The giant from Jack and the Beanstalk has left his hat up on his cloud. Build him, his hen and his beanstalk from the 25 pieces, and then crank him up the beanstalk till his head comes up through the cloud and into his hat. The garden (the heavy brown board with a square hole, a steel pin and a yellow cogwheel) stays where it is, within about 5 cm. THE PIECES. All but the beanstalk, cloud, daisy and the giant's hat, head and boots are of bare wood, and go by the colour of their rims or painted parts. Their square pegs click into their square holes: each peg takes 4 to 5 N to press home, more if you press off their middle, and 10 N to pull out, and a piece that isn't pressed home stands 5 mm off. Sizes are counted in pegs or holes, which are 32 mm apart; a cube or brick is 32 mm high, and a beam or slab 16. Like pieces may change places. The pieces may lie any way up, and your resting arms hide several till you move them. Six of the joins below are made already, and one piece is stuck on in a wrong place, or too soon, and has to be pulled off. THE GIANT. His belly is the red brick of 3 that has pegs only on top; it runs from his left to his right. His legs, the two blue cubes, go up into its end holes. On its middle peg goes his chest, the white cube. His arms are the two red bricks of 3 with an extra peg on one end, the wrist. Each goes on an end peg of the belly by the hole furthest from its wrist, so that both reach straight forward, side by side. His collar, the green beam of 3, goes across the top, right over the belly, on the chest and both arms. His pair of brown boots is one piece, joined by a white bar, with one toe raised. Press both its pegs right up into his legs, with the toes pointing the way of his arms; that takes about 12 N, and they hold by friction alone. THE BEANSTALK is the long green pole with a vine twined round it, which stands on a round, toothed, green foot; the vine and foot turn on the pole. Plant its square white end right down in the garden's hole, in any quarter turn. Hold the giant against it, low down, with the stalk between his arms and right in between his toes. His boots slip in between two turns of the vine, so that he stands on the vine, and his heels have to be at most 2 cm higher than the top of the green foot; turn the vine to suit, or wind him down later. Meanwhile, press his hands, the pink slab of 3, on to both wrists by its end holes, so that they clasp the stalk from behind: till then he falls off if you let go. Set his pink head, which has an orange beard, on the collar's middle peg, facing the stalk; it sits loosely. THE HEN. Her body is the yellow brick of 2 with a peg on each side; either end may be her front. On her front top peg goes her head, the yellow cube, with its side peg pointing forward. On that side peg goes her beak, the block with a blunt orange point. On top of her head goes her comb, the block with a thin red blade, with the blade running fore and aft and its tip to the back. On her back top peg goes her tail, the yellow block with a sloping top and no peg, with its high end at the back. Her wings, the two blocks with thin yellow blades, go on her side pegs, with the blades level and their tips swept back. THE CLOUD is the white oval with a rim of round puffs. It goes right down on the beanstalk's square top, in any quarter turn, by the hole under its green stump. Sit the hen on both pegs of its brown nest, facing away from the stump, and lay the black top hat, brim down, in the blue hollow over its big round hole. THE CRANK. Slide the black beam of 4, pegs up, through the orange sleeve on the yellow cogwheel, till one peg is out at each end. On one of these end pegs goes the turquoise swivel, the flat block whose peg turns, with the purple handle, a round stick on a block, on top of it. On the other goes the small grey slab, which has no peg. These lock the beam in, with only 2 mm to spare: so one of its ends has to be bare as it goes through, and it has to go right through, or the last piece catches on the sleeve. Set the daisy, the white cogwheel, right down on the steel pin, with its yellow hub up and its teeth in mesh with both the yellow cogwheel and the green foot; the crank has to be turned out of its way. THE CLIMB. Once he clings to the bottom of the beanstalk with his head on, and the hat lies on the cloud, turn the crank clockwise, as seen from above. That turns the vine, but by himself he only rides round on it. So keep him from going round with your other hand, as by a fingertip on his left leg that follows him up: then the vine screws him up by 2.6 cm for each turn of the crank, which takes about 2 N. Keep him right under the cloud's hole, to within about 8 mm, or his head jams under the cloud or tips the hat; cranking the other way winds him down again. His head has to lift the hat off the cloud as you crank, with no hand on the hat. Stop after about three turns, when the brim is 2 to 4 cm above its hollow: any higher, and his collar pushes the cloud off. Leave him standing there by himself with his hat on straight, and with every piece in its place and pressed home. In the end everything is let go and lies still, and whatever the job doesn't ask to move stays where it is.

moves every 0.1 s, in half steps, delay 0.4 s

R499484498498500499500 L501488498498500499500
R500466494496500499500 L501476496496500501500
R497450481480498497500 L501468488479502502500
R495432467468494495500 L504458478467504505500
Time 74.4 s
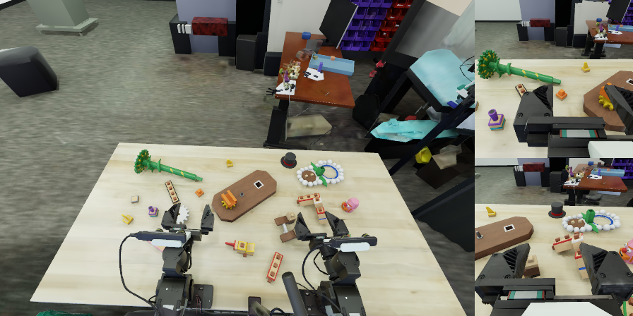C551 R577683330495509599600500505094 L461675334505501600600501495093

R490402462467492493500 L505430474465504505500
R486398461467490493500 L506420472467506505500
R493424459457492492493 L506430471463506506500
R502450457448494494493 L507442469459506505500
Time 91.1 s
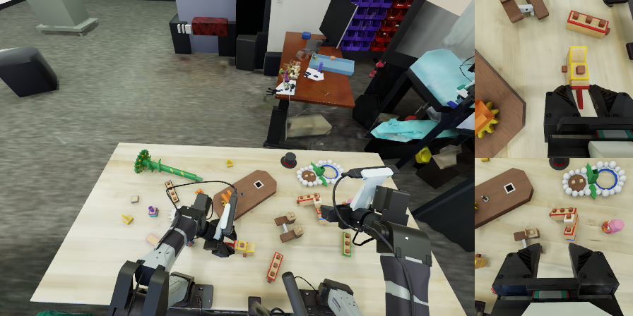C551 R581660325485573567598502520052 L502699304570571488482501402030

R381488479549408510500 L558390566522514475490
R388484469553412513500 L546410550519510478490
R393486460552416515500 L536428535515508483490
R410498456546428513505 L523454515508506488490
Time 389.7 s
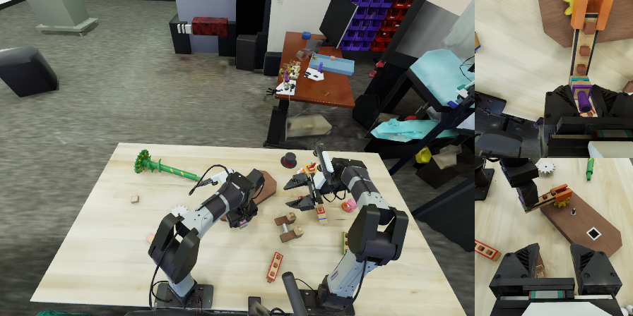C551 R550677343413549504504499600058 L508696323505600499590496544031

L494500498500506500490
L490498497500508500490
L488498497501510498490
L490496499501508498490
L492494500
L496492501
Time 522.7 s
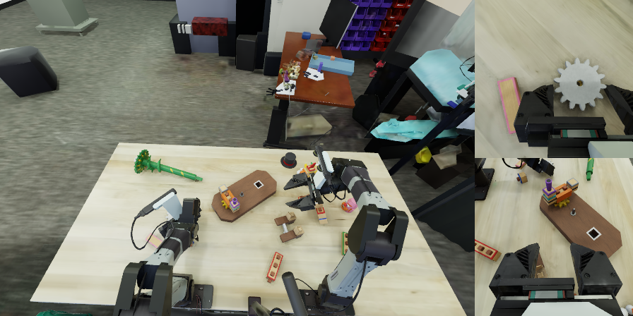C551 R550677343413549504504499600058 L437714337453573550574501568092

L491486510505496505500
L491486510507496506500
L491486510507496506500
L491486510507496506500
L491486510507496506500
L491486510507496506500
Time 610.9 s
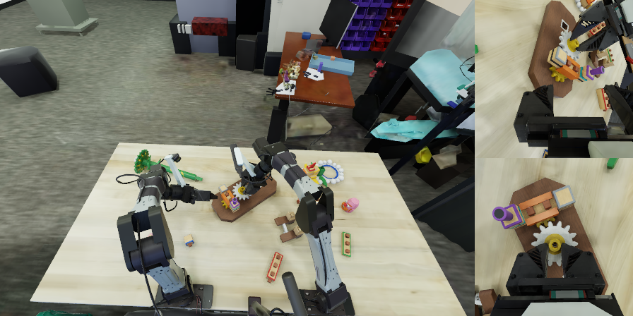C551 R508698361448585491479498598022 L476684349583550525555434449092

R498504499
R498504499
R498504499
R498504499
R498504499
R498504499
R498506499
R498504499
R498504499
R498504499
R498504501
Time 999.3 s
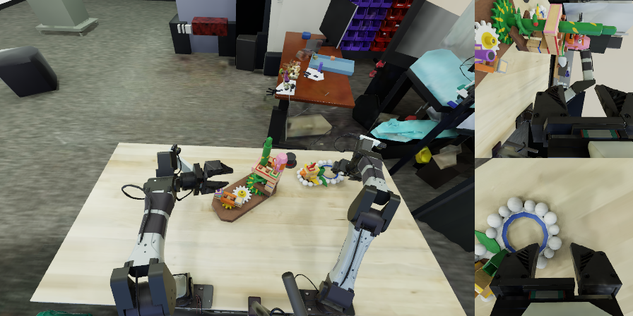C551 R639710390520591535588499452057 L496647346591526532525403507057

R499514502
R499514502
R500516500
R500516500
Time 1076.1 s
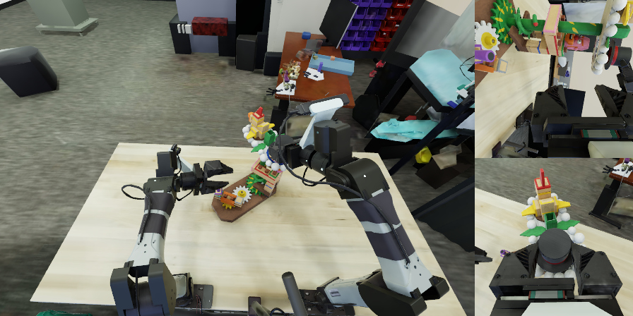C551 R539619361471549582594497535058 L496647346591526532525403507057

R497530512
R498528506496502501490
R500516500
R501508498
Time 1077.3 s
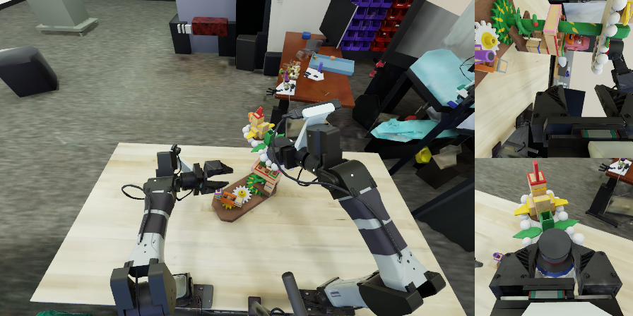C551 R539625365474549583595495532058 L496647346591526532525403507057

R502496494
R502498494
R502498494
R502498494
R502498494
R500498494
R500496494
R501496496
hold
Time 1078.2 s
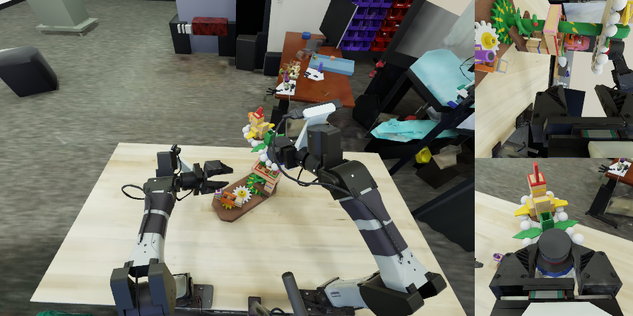C551 R539625364474548584595495532058 L496647346591526532525403507057

hold
hold
R499500498
R501502498498500499490
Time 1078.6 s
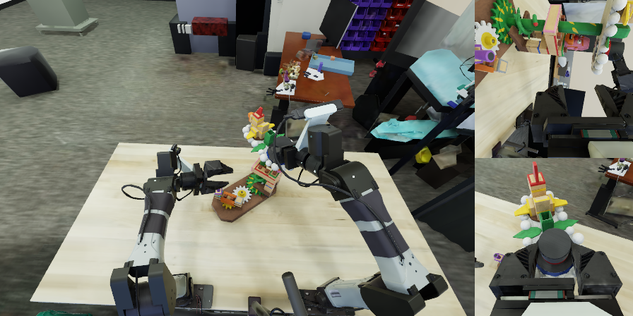C551 R539624364474548584595496532058 L496647346591526532525403507057

R500508500
R500512500496500499490
R500516500
R500518500494500498490
R498520499494500498490
R498518499494500498490
R498520499494500498490
R499520502494500498490
R499518502494500498490
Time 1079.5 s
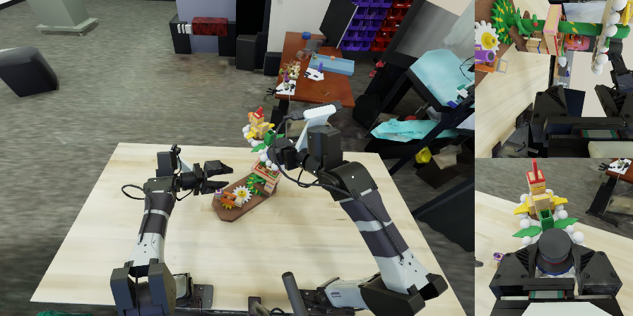C551 R539626364474549583595496532058 L496647346591526532525403507057

R498514501
R498512501
R498512499
R498514501
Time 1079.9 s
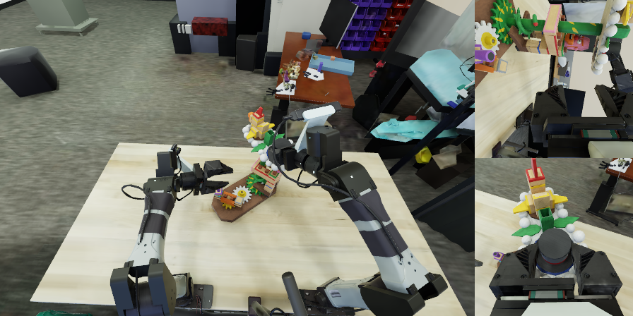C551 R539627364474550583595496531058 L496647346591526532525403507057

R498514501
R498512501
R498512501
R498512501
R499514502
R499512502
R500512500
R498512501
R498512501
R498512501
R498512499
R498512499
R498512501
R498512501
R498512499
R498512501
R499512502
R499512502
R499512502
R498512499
R498512499
R498512501
R498512501
R498514501
R498514501
R499516502
R499516502
R499516502
R498514501
R498512501
R498512501
R498512501
R498512501
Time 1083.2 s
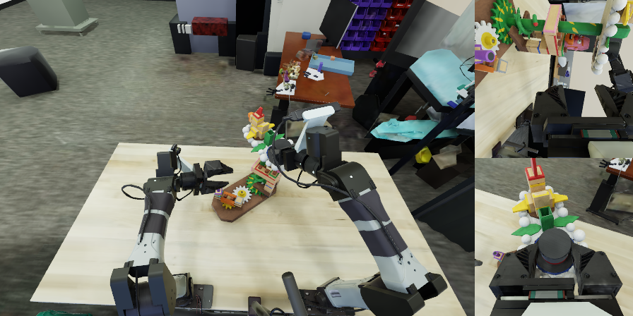C551 R539627364475550583595496531058 L496647346591526532525403507057

R498512501
R499512502
R498512501
R499512502
R498512501
R499512502
R498512501
R498512501
R498512501
R498512501
R499512502
R498512501
R499512502
R498512501
R498512501
R498512501
R499512502
R499512502
R498512501
R498512501
R498506499 L497506503507500506500
R500498500500500500490 L496514505513500512500
L480544519537502537500
L466574532557502562500
R500496500500500500517 L460586532566508575494
R500496500500500500517 L456588531568512577494
R500496500500500500525 L458586524563520578494
R500498500500500500510 L457586519559526577500
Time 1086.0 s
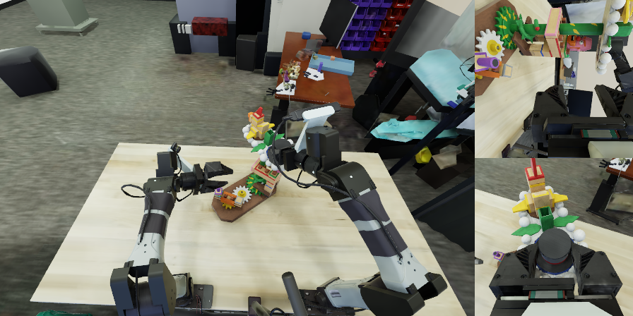C551 R539627364475550583595497531058 L495649347589529534532405497057

R501504496496500499505 L457588513553532577500
R505512491493500496500 L454590510551536579500
R510512480489500495500 L455586504547540578495
R513508468485502494500 L454580502545544577495
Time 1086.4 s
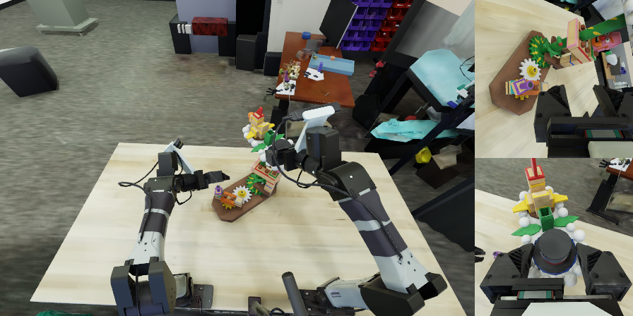C551 R539627364475550583595497531080 L489659351578545542560428465050

R511476461491500495500 L461572497537544567500
R509446461496498499500 L469566493531542559500
R500422465507494506500 L480554490521534543500
R489414466511488511500 L489544489514528531500
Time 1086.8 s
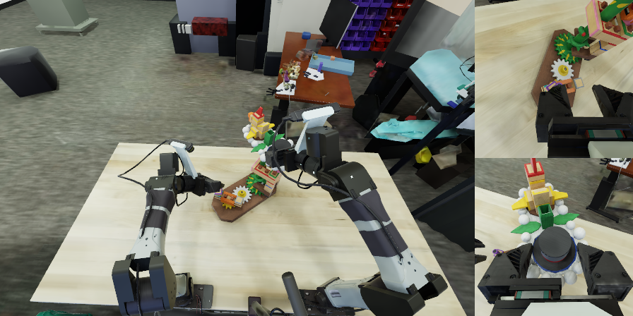C551 R540628363475552582595496531082 L483668353567559545572466439046

R491448452511484511500 L494532490505518520500
R497474437511482511500 L498528491499510512500
R510508420511482511500 L500526492494506507500
R517514411516482511500 L500524492493504504500
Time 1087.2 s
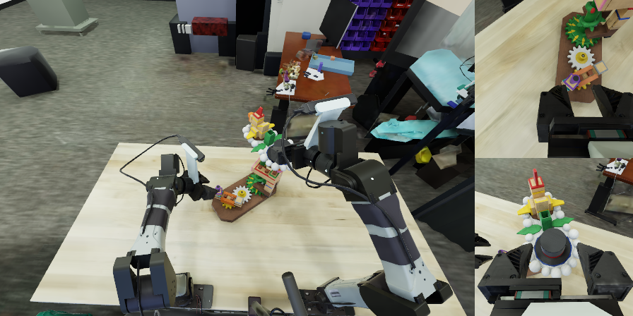C551 R542615358474548584595497531082 L479674354558567545564496423045

R517522416520482512500 L500522492493502502500
R509528422524480511500 L500520492493502502500
R501544430524480511500 L500518492493502502500
R497556435523478508500 L502518492493500502500
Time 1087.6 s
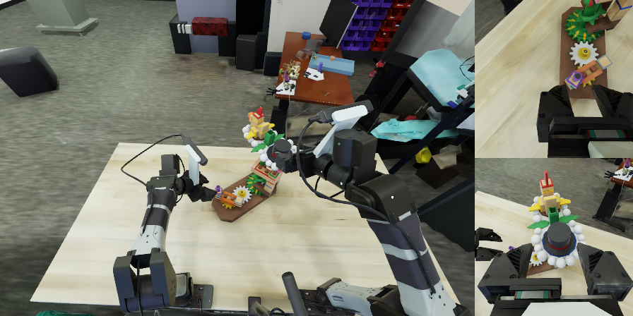C551 R543614348466543583593501537082 L478675354557569545560503420045

R495558443527480508500 L502518492493500502500
R494556448531482507500 L500518492493500502500
R489548472537484508500 L502518492493500502500
R488536497540486507500 L502518492493500502500
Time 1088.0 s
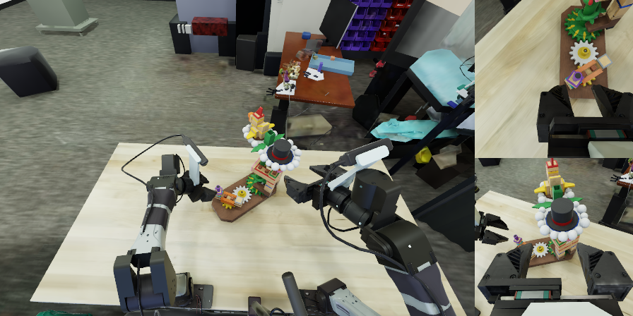C551 R547623333459535584590504543082 L478676354557569545559503419045

R481528538538490506490 L502518492493500502500
R470532569530488504490 L502518492494500500500
R465538580526488503485 L500518492494500500500
R466542584525490501491 L502516492494500500500
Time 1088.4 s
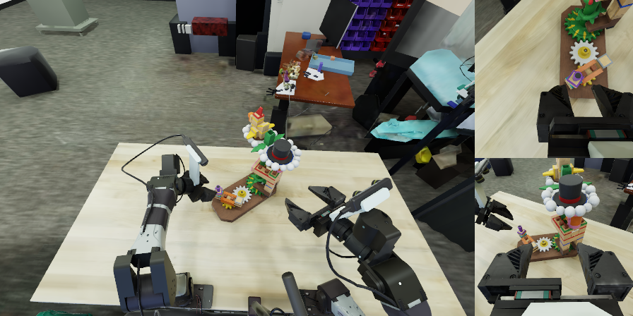C551 R549637324453523585588502548082 L478676354557569544559503419045

R470550570525490501486 L502512494
R475548559527490501490 L502512494
R482552541527490501488 L501512496
R486550529527492501493 L501510496
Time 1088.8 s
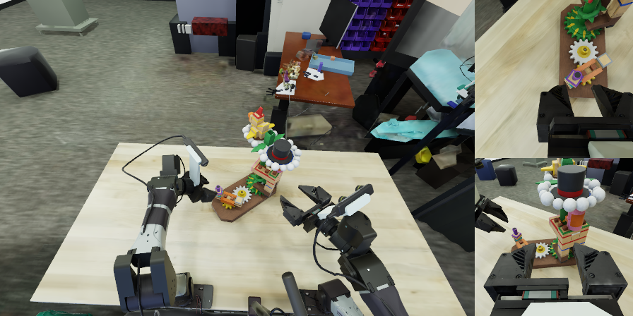C551 R546649334450516585586501551067 L478676353557570544559503419045

R492566512516492500494 L502512494
R496584501507494498500 L502512494
R500576492501496496500 L502512494
R501562490499496496500 L501510496
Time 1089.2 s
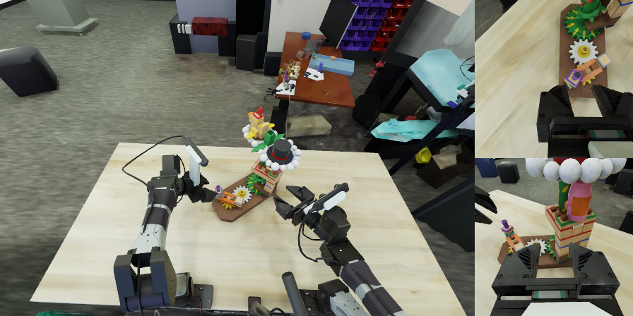C551 R543666344448516584585500553051 L478677353557570544559503419045

R500524494505496497500 L501510496
R499504498507496498500 L501510496
R497496497507496498500 L501510496
R497500495504496499500 L501510496
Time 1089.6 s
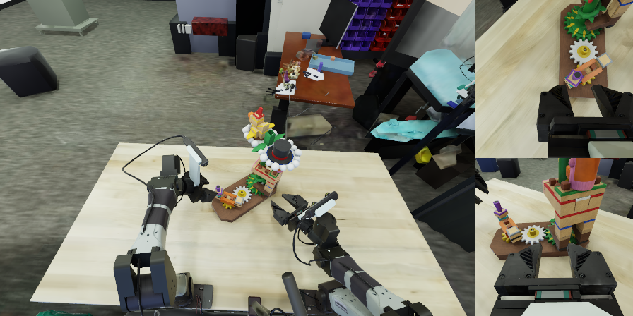C551 R543682344447519583584501554047 L478677353557570544559503419045

R497504495 L499510496
R498508493 L499508496
R498510493 L499506496
R498512493
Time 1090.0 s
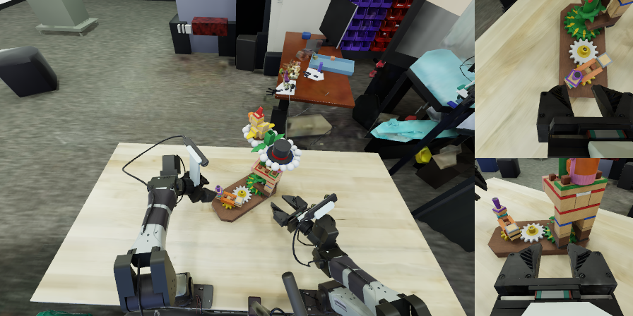C551 R543683344447518583584500554047 L478677353557570544559502419045

R498512493
R498512493
R498514493
R498512493
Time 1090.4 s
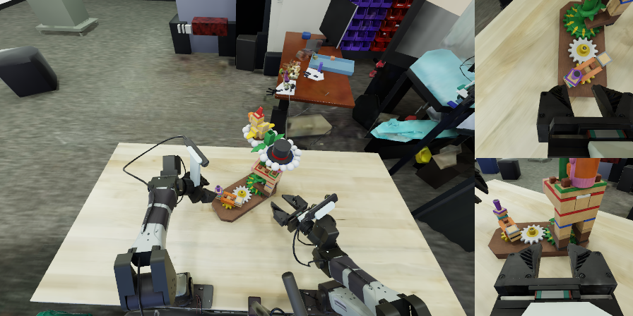C551 R543682344447516583584500554047 L478678353557571543559501419045

R498514493
R498514493
R498514493
R498514493
R498514493
R498514493
R498512493
R499508496
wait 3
L505504504
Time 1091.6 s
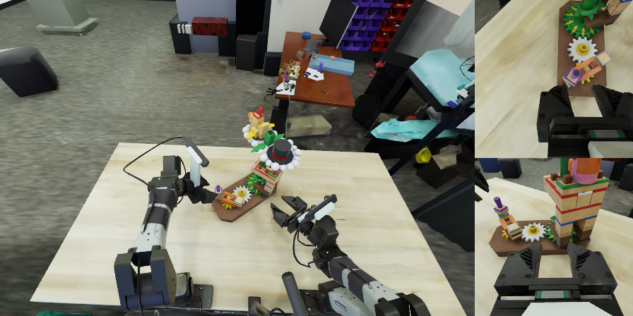C551 R543684343446517582584500555047 L478678352557571542559501419045

L510510507
L517516521504500501500
L519518535508498502500
L517516542510496501500
L514514537508496500500
L512510530506496500500
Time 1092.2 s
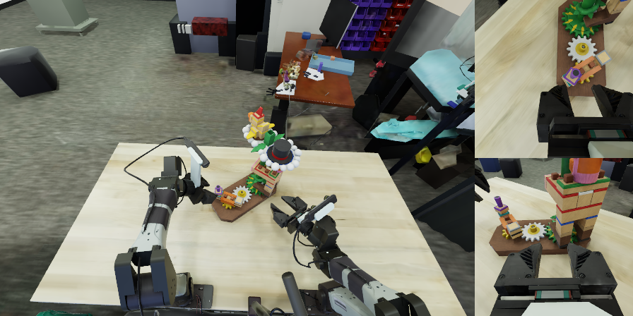C551 R543684343446517582583499555047 L479679352557571541559500419045

L512508524
L511508520504498499500
L510506517
L508506515502500499500
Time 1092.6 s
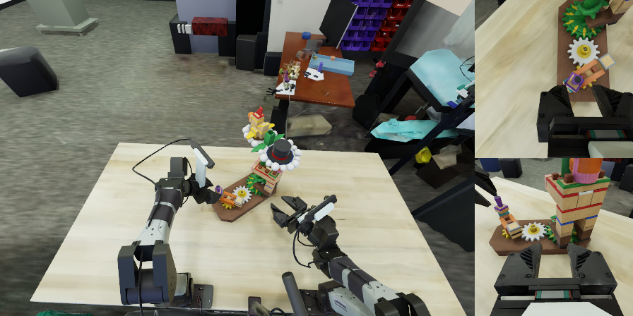C551 R543684343446517582583499555047 L482683355556571542559501419045

L511508511501500498500
L509508511
L509506511
L505502512
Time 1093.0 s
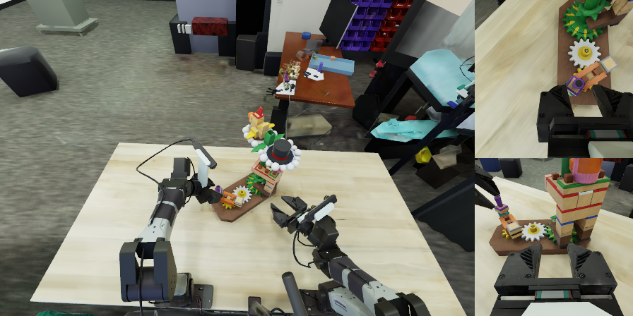C551 R543684343446517582583499555047 L483685356556571542559501419045

L503498511502500499495
L503498511504500499495
L503498511502500499494
L503496511504500499494
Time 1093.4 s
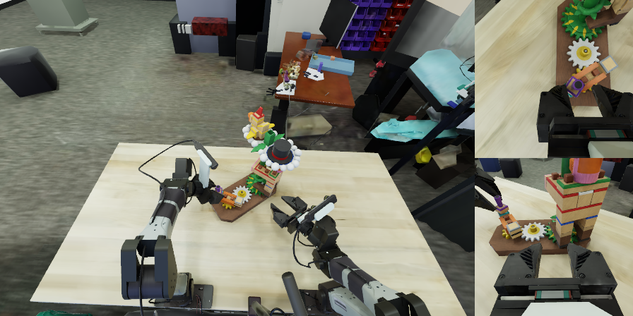C551 R543684343446517582583499555047 L484686356557572541558500419045

L503496511504500499494
L503496511504500499494
L503496511504500499494
L503496511504500499494
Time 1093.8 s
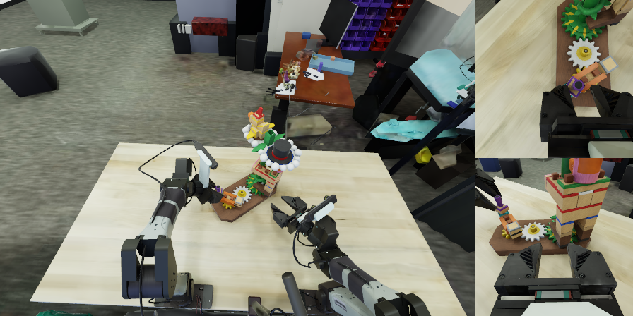C551 R543684343446517582583499555047 L484686356557572541558500419038

L503496511502500499494
L502498507502500499494
L501498504500500500494
L501494504502500499494
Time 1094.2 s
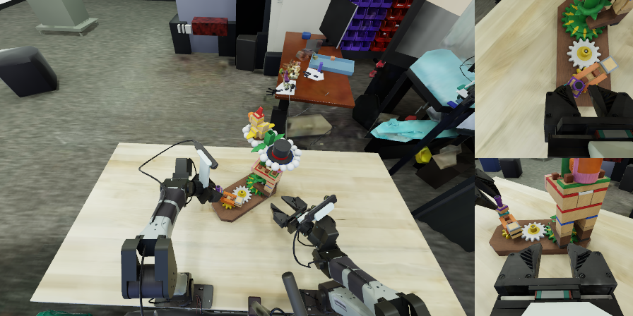C551 R543684343446517582583499555047 L484686356557571541558501419029

L501496502500500500494
L501496502500500500494
L501496502500500500494
L501496502500500500495
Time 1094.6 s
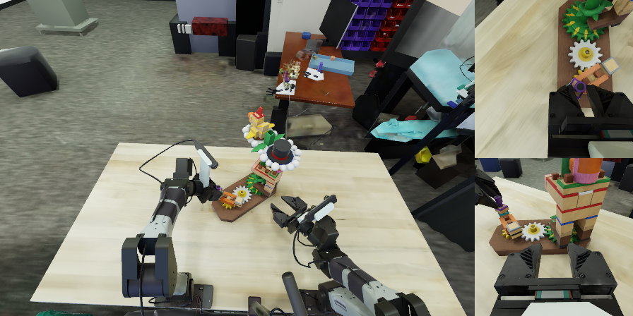C551 R543684343446517582583499555047 L484686357557571542558501419020

L501496502500500500495
L501496502500500500507
L501496502
L501496502
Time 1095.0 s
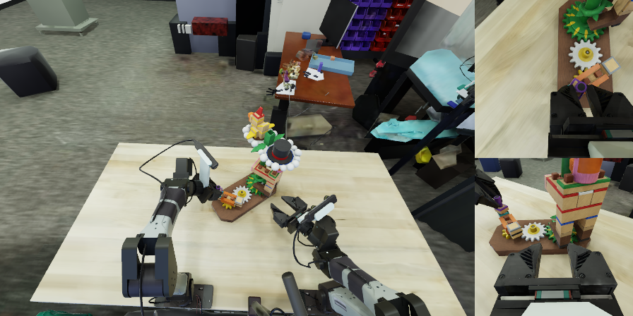C551 R543684343446517582583499555047 L484686357557571542558501419018

L501496502
L500496500
L500496500
L500496500
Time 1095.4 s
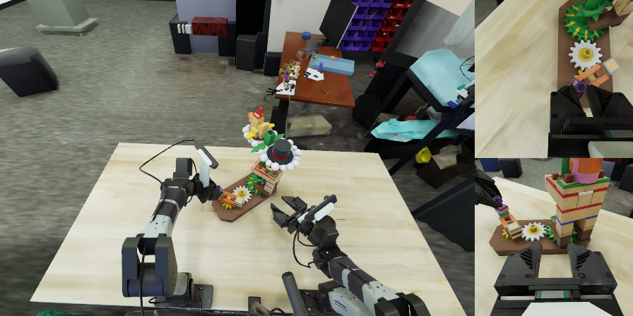C551 R543684343446517582583499555047 L485686357557571542558501419018

L500496500
L500496500
L500496500
L500496500
L498496499
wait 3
L498496501
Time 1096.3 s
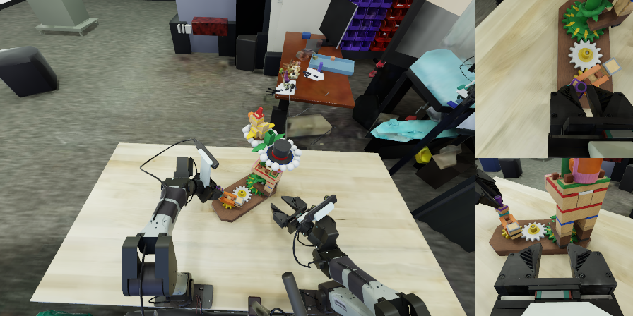C551 R543684343446517582583499555047 L485686357557571541558501419018

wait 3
L505498505
L507500510
L512500524502498501500
L514500533504496501500
L514498533504496499500
L517498528
L516498523
L519498522
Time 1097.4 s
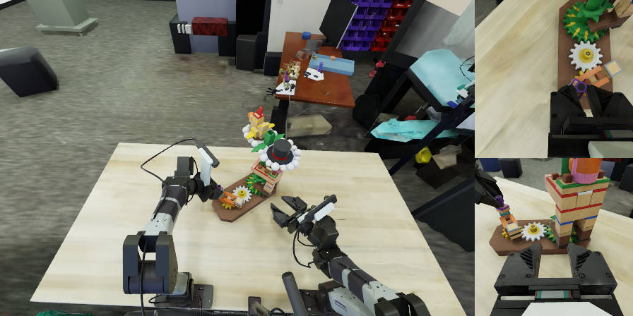C551 R543684343446517582583499555047 L485686358556572541559500419018

L519498520
L520498518502502499500
L523498515
L520500512
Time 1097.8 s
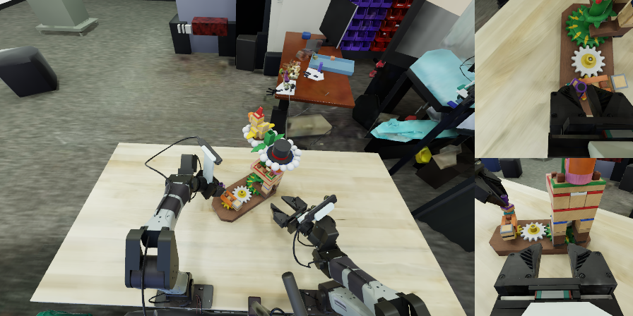C551 R543684343446517582583499555047 L488686361556572542559501420018

L514500508
L509498505
L507498504
L507500504
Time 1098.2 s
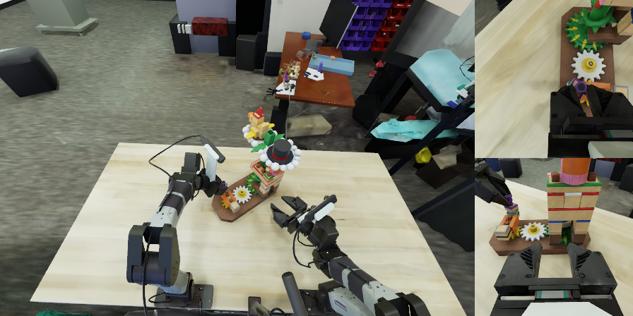C551 R543684343446517582583499555047 L490686363556572541559501419018

L507500504
L507498504
L509498505
L507498504
L507498504
L507500504
L507500504
L509498505
L507500504
L507498504
L507500504
L507500504
L507500504
L509498505
L507498504
L507498504
L507500504
L507500504
L507500504
L507498504
L507500504
L505498504
L503500503
L503500503
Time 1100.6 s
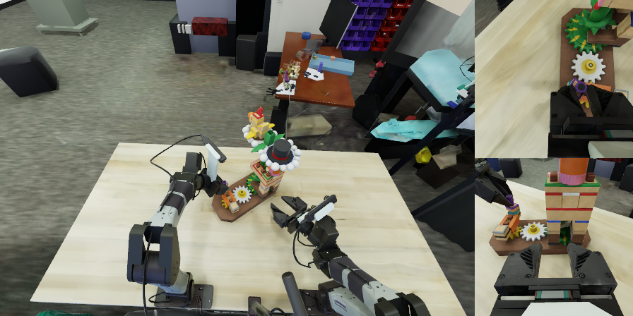C551 R543684343446517582583499555047 L491686363556572542559501419018

R493500509 L503500503
R487502517 L503500503
R481494538504506501500 L503498503
R479474561511512505500 L503498503
R482454557517512507500
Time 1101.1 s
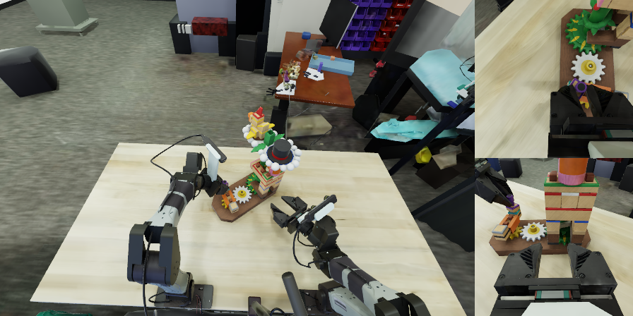C551 R543684343446517582583499555047 L491686363556572542559501419018

R480452557516508509500
R476458547512504508500
R474470541509502507500
R473476536507502506500
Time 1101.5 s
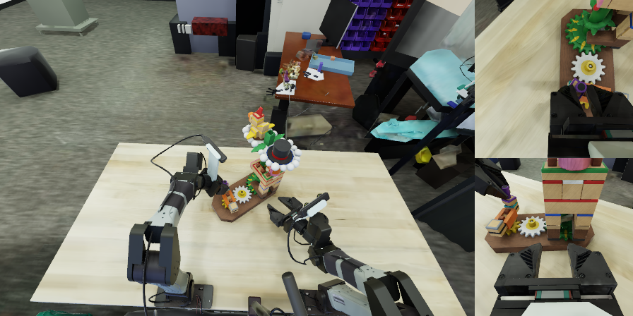C551 R540690346447523582584500555047 L491686363556571542559501419018

R478476533507502504500
R483474531507502504500
R484474529507502504500
R484474527507500504500
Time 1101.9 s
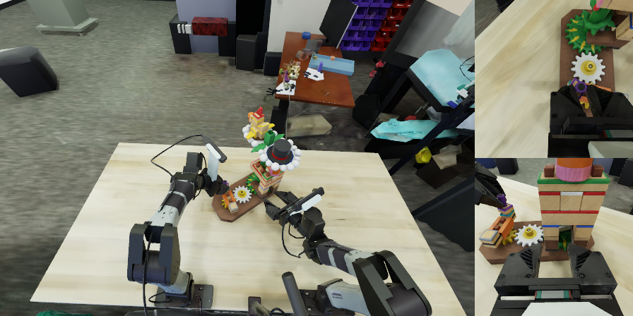C551 R537689352448520583584500553047 L491686363556571542559501419018

R480480526505500504500
R483480524505500505500
R481480522505500505500
R483480522505500504500
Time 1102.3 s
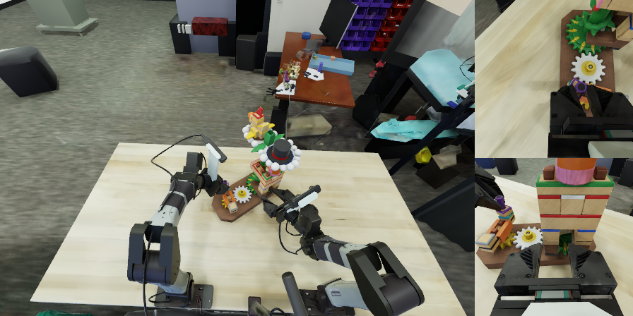C551 R535690355448520583585500553047 L491686364556571542559501419018

R484478520505500504500
R487476517505500504500
R490476514505500504500
R490478512505502504500
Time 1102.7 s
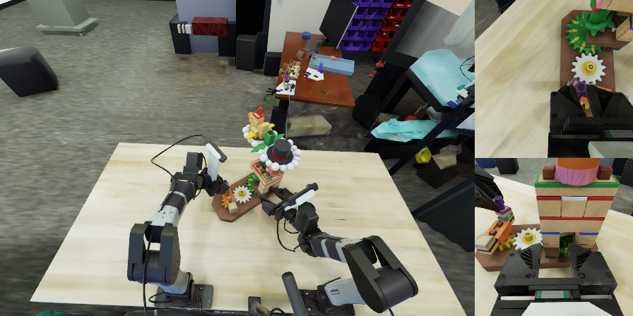C551 R534691357447521582584501554047 L491686364556571542559501419018

R491480510505502504500
R493480510505502504500
R493480510505500504500
R493482510505500504500
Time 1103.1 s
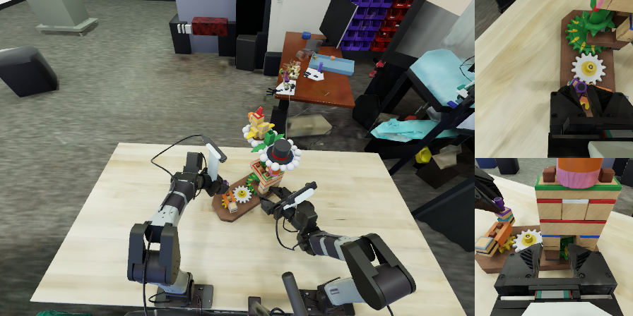C551 R533690358447520582584500554047 L491686364556571542559501419018

R493482510505500504500
R495482511
R495482511
R495482511
R495482511
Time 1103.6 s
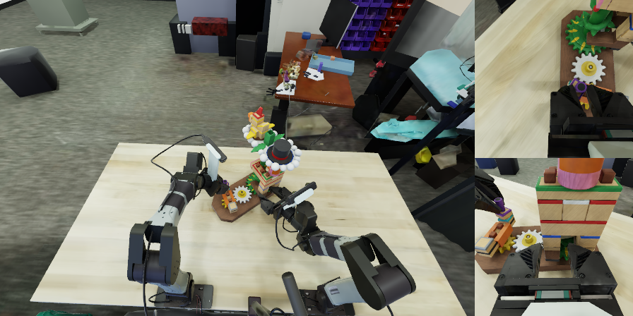C551 R533690358447520582584500554047 L491686364556571542559501419018

R495482511
R495482511
R495482511
R495482511
R495484509
R496486507
R496486505
R496488505
R496490505
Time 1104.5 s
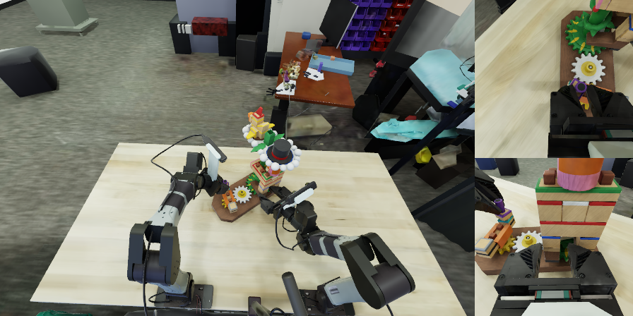C551 R533690358447519583584500554047 L492686364557571542559501419018

R497490503
R497490503
R497490503
R497490503
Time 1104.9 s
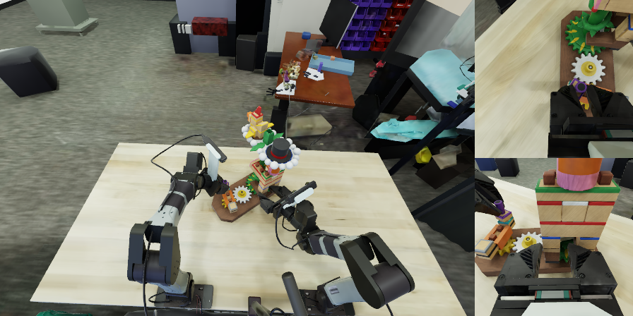C551 R533689359447519583584500554047 L492686364557571542559501419018

R499490504 L506500502
R500488506 L513500504
R499488504502496501500 L522498510502498501500
R497488503502492501500 L531498515504496501500
R500488506502492499500 L540498513
R509490511502498499500 L543498508
R511492511 L543498502
R508494508 L543498495
R507494506 L541500489
